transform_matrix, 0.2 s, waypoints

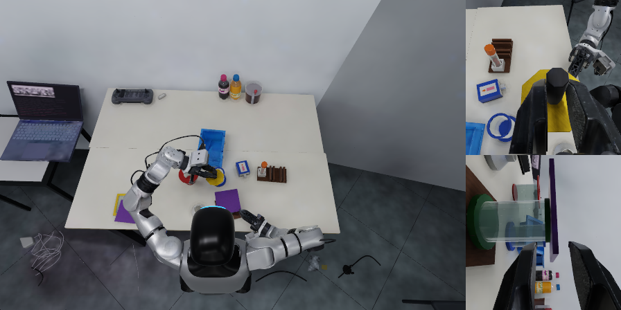R 191 -96 93, 57 82 -1, 2 0 100, 27. L 265 12 313, -8 -84 -54, -100 8 3, 15. Camera -102 -35 1129, 48 -2 -88, 0 -100 2
right matrix: -0.821 0.022 0.571 0.191 0.571 0.002 0.821 -0.096 0.017 1.000 -0.014 0.093; gripper: 0.027
left matrix: -0.020 -0.997 -0.079 0.265 -0.540 0.077 -0.838 0.012 0.842 0.026 -0.540 0.313; gripper: 0.015

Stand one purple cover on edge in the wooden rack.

right matrix: -0.814 0.013 0.581 0.200 0.581 -0.001 0.814 -0.089 0.011 1.000 -0.007 0.095; gripper: 0.028
left matrix: -0.018 -0.997 -0.079 0.265 -0.540 0.076 -0.838 0.012 0.842 0.027 -0.539 0.312; gripper: 0.000
